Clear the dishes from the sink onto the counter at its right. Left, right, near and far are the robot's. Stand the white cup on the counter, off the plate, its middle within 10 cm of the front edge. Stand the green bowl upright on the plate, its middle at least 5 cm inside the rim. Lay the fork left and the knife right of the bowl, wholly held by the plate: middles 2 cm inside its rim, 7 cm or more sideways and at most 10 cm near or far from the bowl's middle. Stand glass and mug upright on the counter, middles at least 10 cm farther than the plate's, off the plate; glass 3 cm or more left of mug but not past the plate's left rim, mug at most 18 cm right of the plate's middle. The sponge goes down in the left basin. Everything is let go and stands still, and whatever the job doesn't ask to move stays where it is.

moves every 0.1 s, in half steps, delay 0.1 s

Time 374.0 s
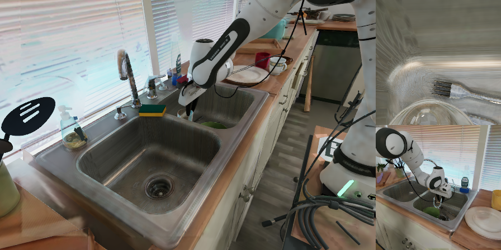C535 R497627456481598507553504585015e584497394

R498504501501500502486
R503506501500500500493
R503508501500500500494
R503508501500500500494
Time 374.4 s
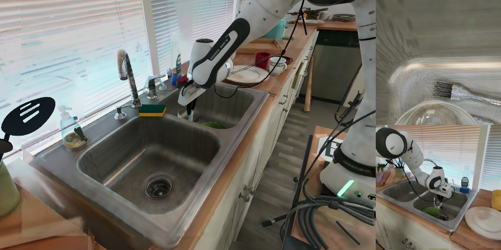C535 R497626456480598507553504585007e585497394

R504472503
R504436505
R511400519499502498495
R515388533500504500495
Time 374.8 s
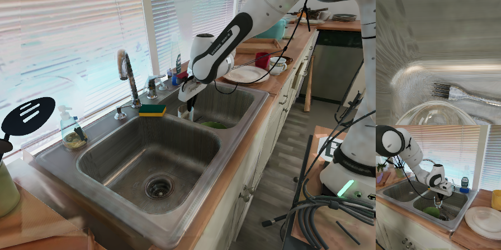C535 R498616457480598508553504584006e588494392

R521402554500508500495
R526418565500508500495
R528426573499510498495
R529424575498510501495
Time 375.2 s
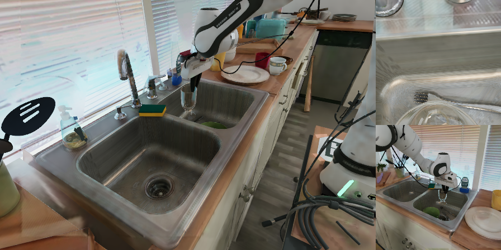C535 R504598470481598509559504581006e595489390

R529422575498510501495
R529424575500510500495
R529424577500510500495
R527426576500510500495
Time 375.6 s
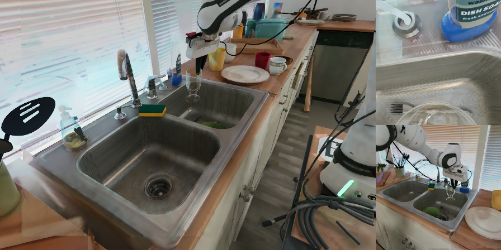C535 R511582486482598511565504576006e597489393

R523438567498508501495
R517448554498506501495
R506472526
R499490507
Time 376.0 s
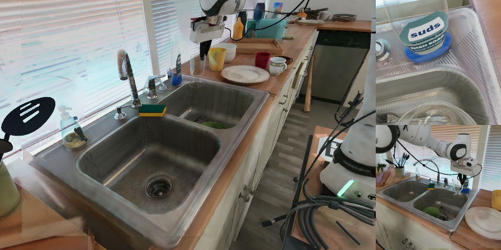C535 R515572498483598511569504572006e598490396

R494500496
R493496499
R496492502
R496494502
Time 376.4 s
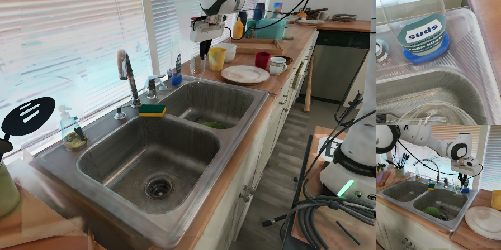C535 R515573497483598511569504572006e597491396

hold
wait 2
R511498528
R524500555500502500495
R525502559
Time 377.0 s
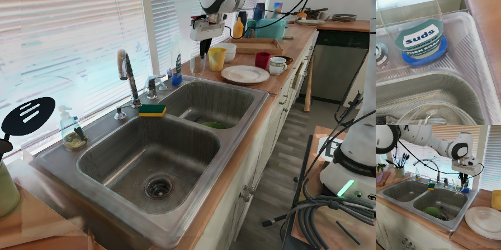C535 R517572503482598511570504572006e597492398

R520504552
R515500550500502500495
R525500568
R519504551
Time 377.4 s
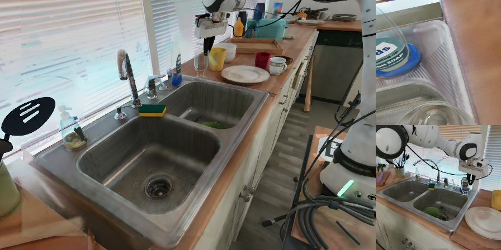C535 R522572515483598512571504571006e596497405

R514502544500502500495
R516498548
R528498569500504500495
R522504552
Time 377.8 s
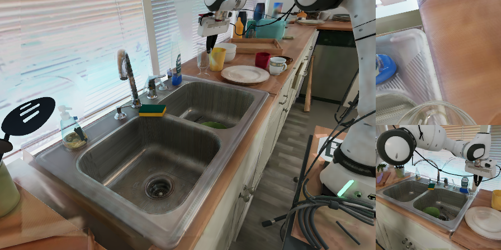C535 R527573526483598512572504569006e595503411

R514510544
R513510547500502500495
R522512556
R514524533
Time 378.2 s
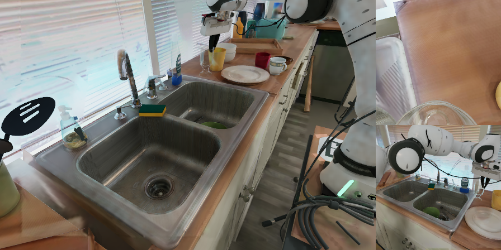C535 R532575536483598512573504568006e594510418

R497530504
R492520493
R501516497
R504516498499500498524
